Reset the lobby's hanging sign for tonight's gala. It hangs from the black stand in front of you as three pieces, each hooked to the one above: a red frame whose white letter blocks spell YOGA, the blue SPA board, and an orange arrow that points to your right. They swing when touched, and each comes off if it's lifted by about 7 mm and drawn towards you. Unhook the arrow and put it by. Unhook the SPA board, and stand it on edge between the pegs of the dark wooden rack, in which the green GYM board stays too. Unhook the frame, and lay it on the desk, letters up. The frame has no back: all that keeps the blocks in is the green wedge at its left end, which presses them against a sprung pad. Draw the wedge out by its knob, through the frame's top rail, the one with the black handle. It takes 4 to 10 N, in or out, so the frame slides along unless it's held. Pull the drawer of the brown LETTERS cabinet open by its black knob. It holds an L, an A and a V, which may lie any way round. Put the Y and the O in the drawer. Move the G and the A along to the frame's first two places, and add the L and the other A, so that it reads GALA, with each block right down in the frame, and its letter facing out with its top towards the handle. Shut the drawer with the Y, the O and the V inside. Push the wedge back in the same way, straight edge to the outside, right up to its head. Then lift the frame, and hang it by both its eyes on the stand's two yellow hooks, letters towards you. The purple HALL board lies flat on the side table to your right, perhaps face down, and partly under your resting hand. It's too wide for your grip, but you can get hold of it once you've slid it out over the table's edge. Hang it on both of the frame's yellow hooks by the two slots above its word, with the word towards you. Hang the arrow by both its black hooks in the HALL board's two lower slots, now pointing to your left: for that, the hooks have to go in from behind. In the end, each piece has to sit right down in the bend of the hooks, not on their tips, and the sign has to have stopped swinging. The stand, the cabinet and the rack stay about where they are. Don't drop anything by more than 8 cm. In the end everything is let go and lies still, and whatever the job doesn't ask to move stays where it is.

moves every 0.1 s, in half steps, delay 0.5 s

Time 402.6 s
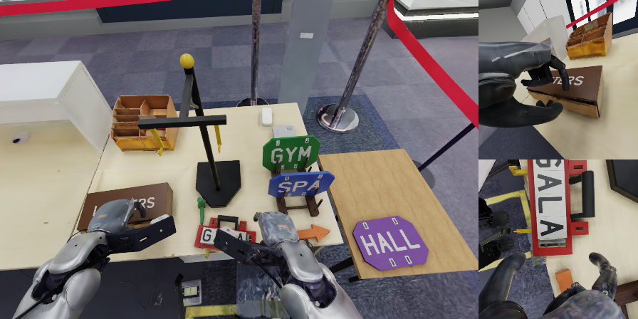C555 R505646290475596509517495598077e560607211 L432640297513598518525514404025e410604204

L531504510496500493500
L531502510496500493500
Re489500494 L529502508496498493500
Re489500494 L522502506497498494500
R496500498 L522502506499498496505
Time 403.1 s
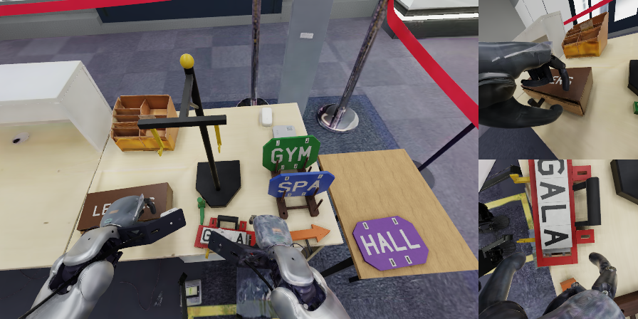C555 R503648289475596509519496598077e556606210 L438640300518597516528511405030e415604207

L525504507497498494505
L529504508496498493500
L531504510496498493500
L531504510497498494500
L529504508497498494500
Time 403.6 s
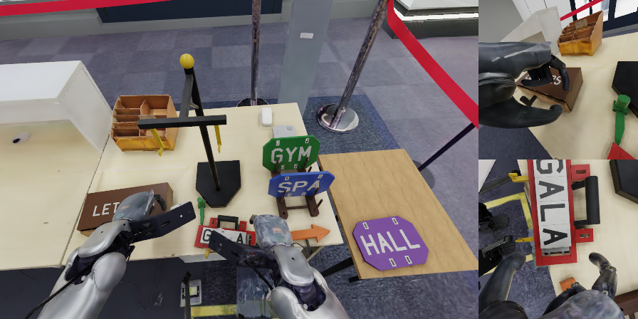C555 R503648290476597509519495598077e555606209 L444640303524596515530508405031e420603210

L527504508497500494500
L522502506497500494500
L521502505497498494500
L521504505
L521504505497500497500e501494513
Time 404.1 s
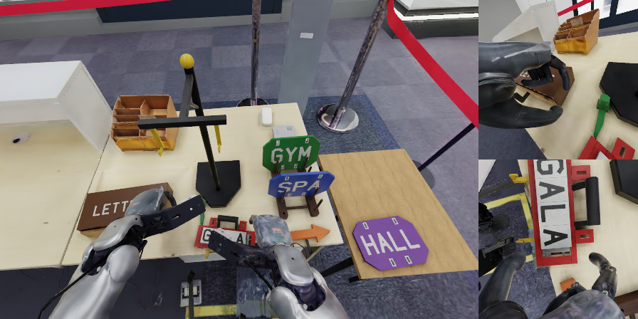C555 R503648289475596509519496598077e555606209 L451641305529595514532504405033e424602213

L518504505497500497500e498494513
L508504506499498499500
L508504503
L514504501497500497500
L513504502
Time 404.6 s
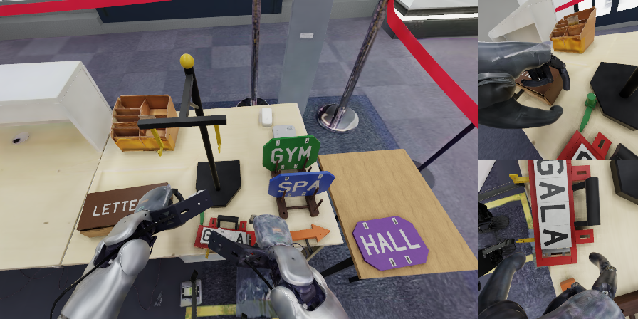C555 R503648289475596509519496598077e555606209 L457641307533593513533502406033e428601216

L511504500497500497500
L511504500
L510504502
L510504502499500499500
L511504500e494496508
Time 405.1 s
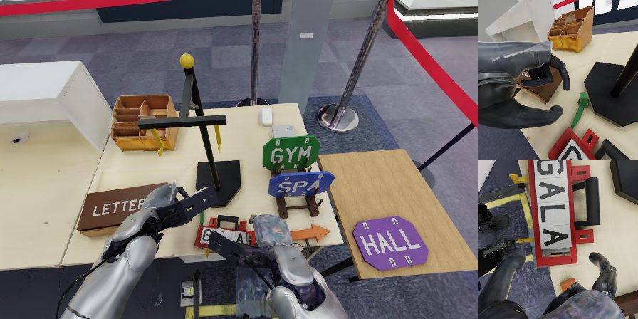C555 R503648290475596509519496598077e555606209 L460641309535593513534500406033e429600218

L511504500497500497500e494496508
L500504503
L504504502
L508504500499500499500
L511504500
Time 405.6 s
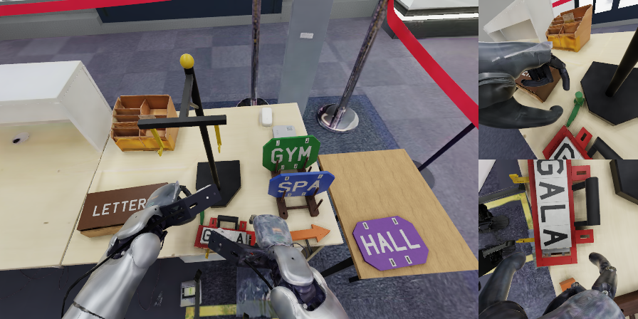C555 R503648290475596509519496598077e555606209 L462641310537592513535499406033e430599220

L507504499
L504504499
L503504497
L502504496
L502504496
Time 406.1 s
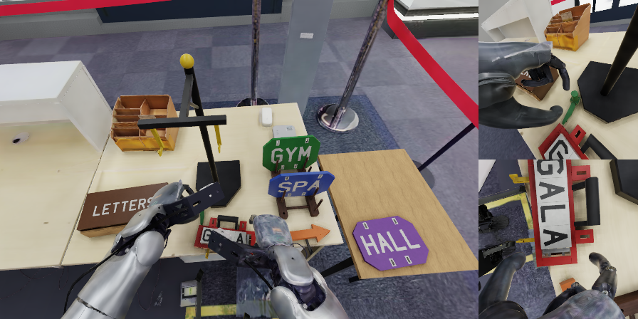C555 R503648290475596509519496598077e555606209 L464641311538591512535498406033e430598221

L500504497
L502504496
L502504496
L502504496
L502504496
L502504496
L500504497
L500504497
R500510500 L498508507
R500520500 L498514515
R500522500 L498510524
R500518500 L499506523
R500514500501500499500 L499504520
R500514500 L498506515
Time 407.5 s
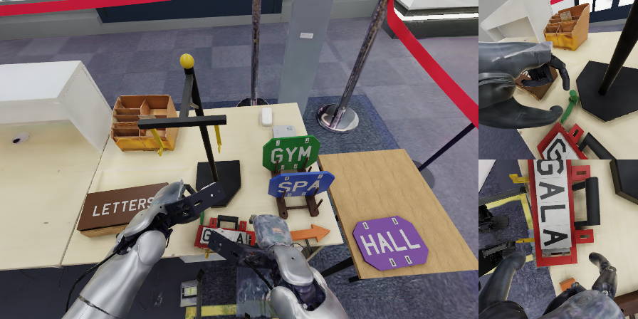C555 R503648290475596509519496598077e555606209 L465642311539591512535497406033e430598222

R499514499 L498508513
R499512499 L500508511
R499512501 L501508510e492486521
R499510501 L501506510e491486519
R499508501 L485506514
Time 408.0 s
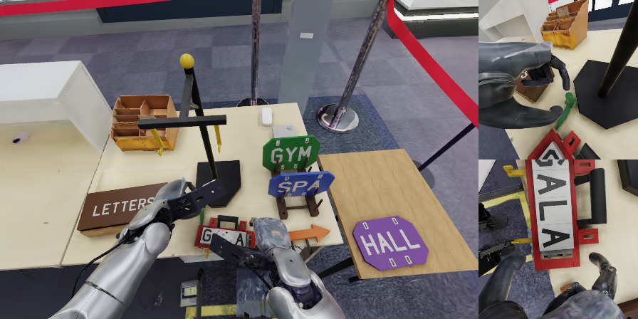C555 R503653289476597509519495598077e554606210 L464645315539592512535497406033e431595227

R500504500 L491506508
R500502500 L497506503
L501508501
R500502500 L501508501
R499502501 L501506501
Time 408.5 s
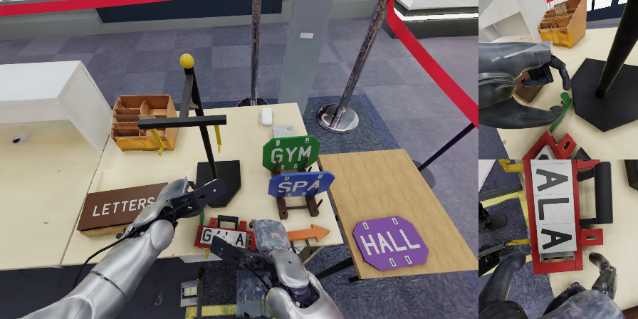C555 R503656289476597509519495598077e554606211 L465648317539591512535497406033e431592231

R499502501 L501506501
R500502500 L500508503
L500506503
R500502500500500500460e510500507 L500506503
R500502500500500500460e510500507 L501506501
